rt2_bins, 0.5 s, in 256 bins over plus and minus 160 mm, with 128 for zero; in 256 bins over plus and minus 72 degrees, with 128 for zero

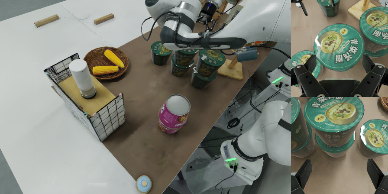R 574 96 210, -10 73 -68, 99 13 -1, 88. L 553 276 256, -12 -64 -76, -97 24 -5, 88. Camera 250 923 755, 34 -44 -83, -72 -69 7

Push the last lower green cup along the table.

0 116 43 129 129 128 115 0 145 23 127 137 128 106 0
